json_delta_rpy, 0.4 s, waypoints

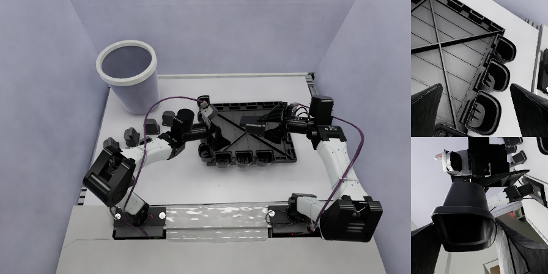R 239 -147 307, 34 91 -25, -39 -11 -91, 60. L 276 -30 183, 29 -92 -24, -86 -37 35, 85. Camera -169 45 960, 49 0 -87, -2 -100 -1

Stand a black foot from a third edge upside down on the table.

{"right": {"position": {"x": -38.1, "y": 72.0, "z": -26.1}, "rotation": {"roll": 7.8, "pitch": -10.6, "yaw": 11.6}, "grip": 0.22}, "left": {"position": {"x": -88.7, "y": 46.3, "z": 73.1}, "rotation": {"roll": -20.8, "pitch": -15.1, "yaw": -10.6}, "grip": 1.00}}
